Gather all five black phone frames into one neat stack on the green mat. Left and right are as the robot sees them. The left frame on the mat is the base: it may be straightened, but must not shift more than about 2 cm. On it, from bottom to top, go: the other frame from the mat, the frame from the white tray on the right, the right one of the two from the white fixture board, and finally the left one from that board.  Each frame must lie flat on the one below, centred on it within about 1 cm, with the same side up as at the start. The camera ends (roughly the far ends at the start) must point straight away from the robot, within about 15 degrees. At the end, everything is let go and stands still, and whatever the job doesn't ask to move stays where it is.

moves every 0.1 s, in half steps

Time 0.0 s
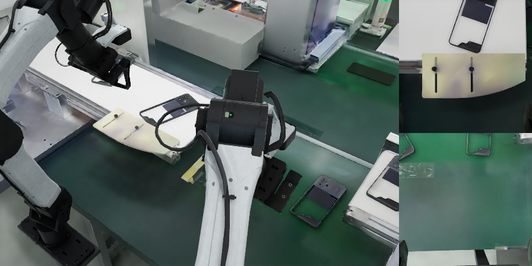C543 R526636361529588537580500440098 L450637444529589535580498440098

R512516511
R526532521
R539548532500502500495
R544550543504500499495
R545546549506498498494
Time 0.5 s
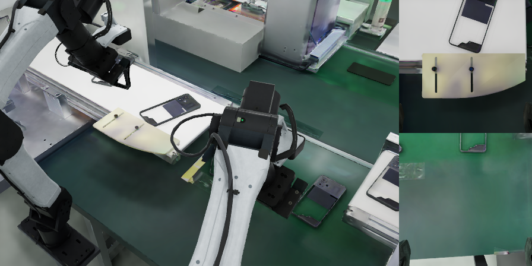C543 R531644363528590533578499437094 L450637444529589535580498440098

R547546555508496497500
R548546557508496497495
R548548557508496497500
R551548557508496497495
R551548557508496497500
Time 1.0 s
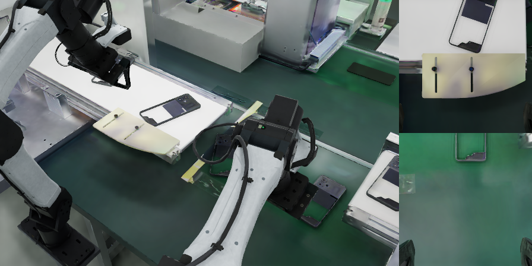C543 R540656371528590533577499436087 L450637444529589535580498440098

R551548557508496497495
R553548556507498495500
R552548554507498495495
R553550553507498495500
R555550552508498497495
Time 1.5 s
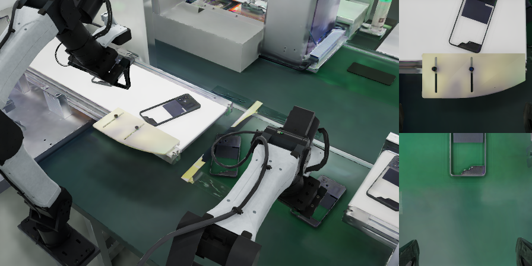C543 R549668379528590532576499435079 L450637444529589535580498440098

R555550552508500497500
R553550553508500497495
R552552552507500495500
R554552550507500495495
R555552549507500495500
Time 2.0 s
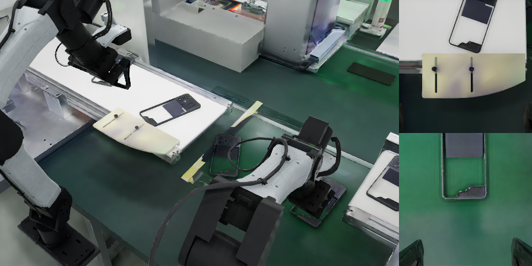C543 R560681387529590532575499434071 L450637444529589535580498440098

R555552549505500497495
R553552549505500497500
R540532538505498497500
R540518541508498494500
R543506541510498493500
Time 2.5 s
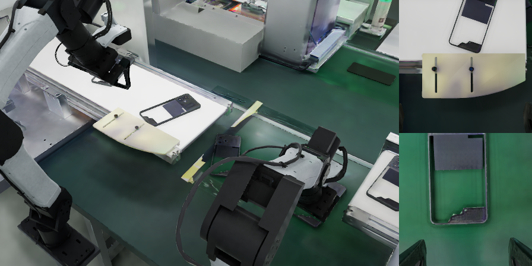C543 R566692393528591531575499434068 L450637444529589535580498440098

R544508543508500494500
R536506536507500495500
R533502531508498497500
R529496529507498495500
R531494527505498497500
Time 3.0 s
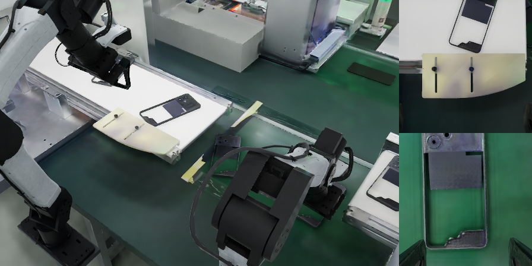C543 R571695397529590532575499433068 L450637444529589535580498440098

R528496527
R527498525
R525500522
R525500522
R521496520
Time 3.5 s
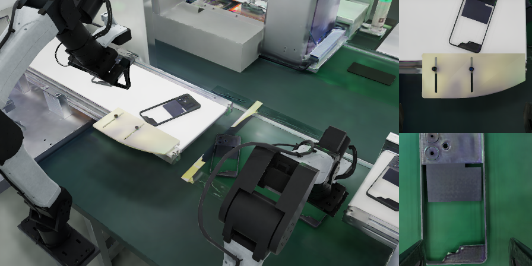C543 R574697399529590532575499434068 L450637444529589535580498440098

R517492518
R513492513
R511492512
R511492512
R512492511
R510494510
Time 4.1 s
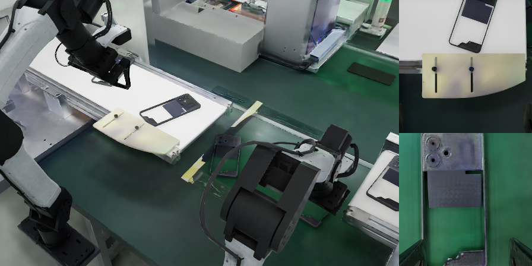C543 R575696400529590533575500434068 L450637444529589535580498440098

R507496507
hold
hold
hold
hold
R499520498500500500494
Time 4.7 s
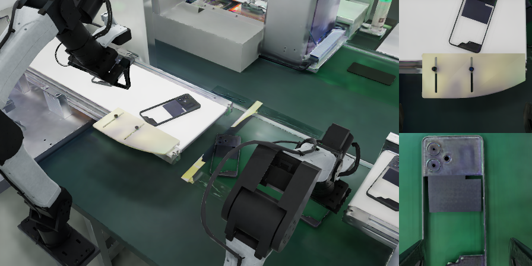C543 R576696401530589534575500434068 L450637444529589535580498440098

R498538497500500500494
R497540495
R491550487
R492546488
R492544488
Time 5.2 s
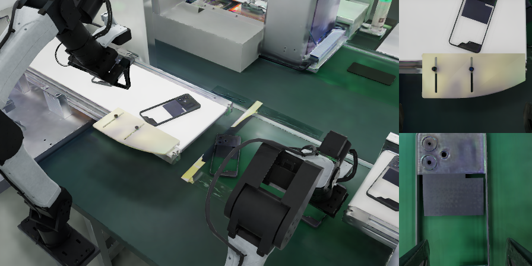C543 R576701402530589534575500434062 L450637444529589535580498440098

R493540490
R492532488
R493530490
R492530488
R491534487
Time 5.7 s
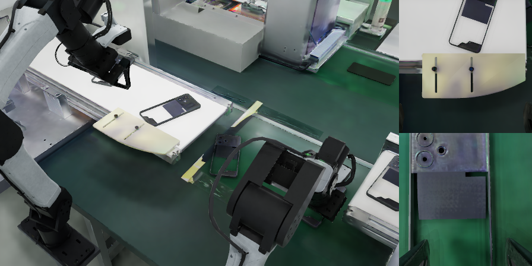C543 R576705402531588535575500434062 L450637444529589535580498440098

R490536485
R491532487
R492526488
R490520490
R489518488
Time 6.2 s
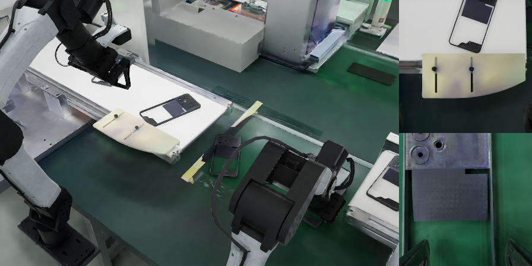C543 R577707402531588535575500434062 L450637444529589535580498440098

R490518485
R490518485
R487518485
R491514487
R494508492
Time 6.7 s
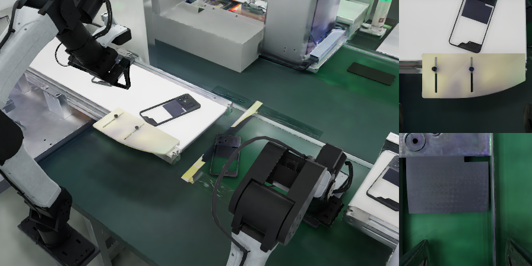C543 R575709400530589534575500434062 L450637444529589535580498440098

R498502497
hold
hold
R499500498500498500460
R499500498500498500460
R499500498500500500460
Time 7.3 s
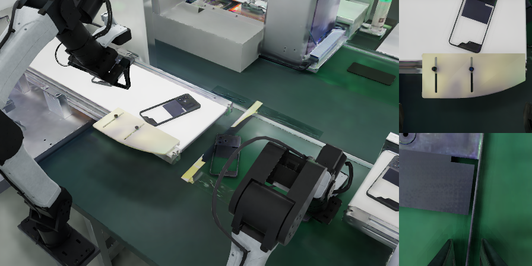C543 R575709401529589535576501435017 L450637444529589535580498440098

R498500497498500501477
R499502496498500501489
hold
hold
R498500497
R498502497
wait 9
R494472502
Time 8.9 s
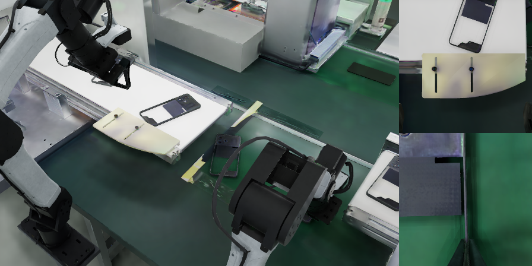C543 R575709401530589535576500435002 L450637444529589535580498440098

R489442505
R488424511
R493410522507500495499
R503414532512500492499
R505426535513500491499
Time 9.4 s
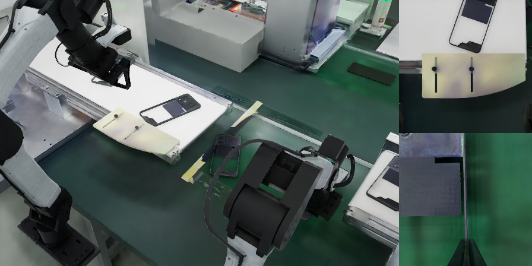C543 R572702398525592529576500435002 L450637444529589535580498440098

R505444533513502491499
R509454530513502491499
R511454534515502487499
R515452536517500486499
R497452553517490486499
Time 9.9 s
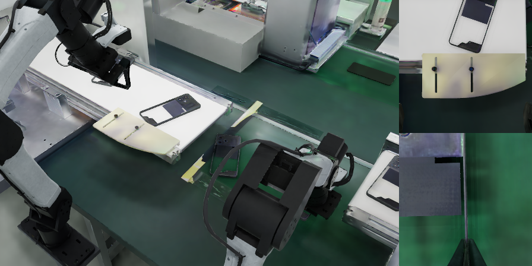C543 R571702397524593528576500435002 L450637444529589535580498440098

R479452568518478488499
R460456583517468489499
R450462587518462490499
R447466589516458492499
R443474587515456494499
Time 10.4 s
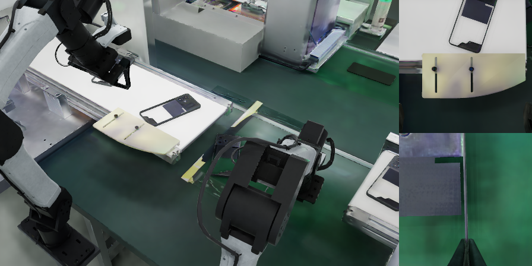C543 R561699407520592535587499451002 L450637444529589535580498440098

R442478588514454495499
R439488585511454498499
R435498583509454499499
R432502578507456500499
R431502576506464501499
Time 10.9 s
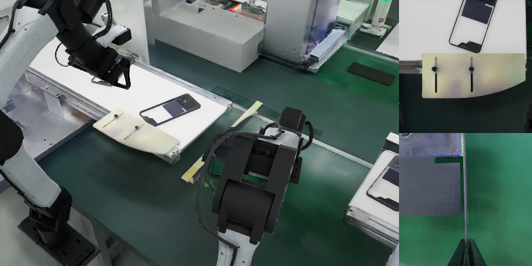C543 R549697420511590541597500475002 L450637444529589535580498440098

R432498578507474500499
R452498562507484500499
R458500553506492501499
R465502548
R466502550
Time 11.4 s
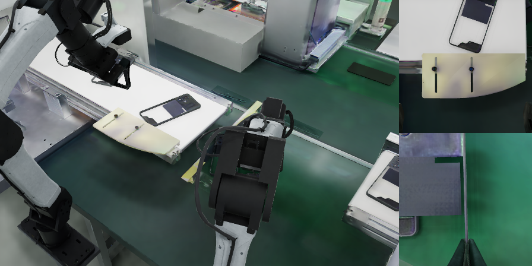C543 R540697428506590542599500485002 L450637444529589535580498440098

R470502545
R475502539
R483502536506502498499
R485504535506502498499
R485504535506502498499
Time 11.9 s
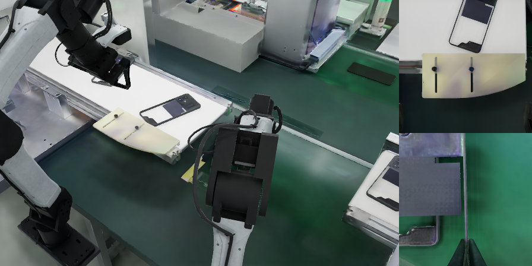C543 R534698431505591542599501486002 L450637444529589535580498440098

R486504536506502498499
R486502536506502498499
R486502536506502498499
R490502531507502500499
R494502526507502500499
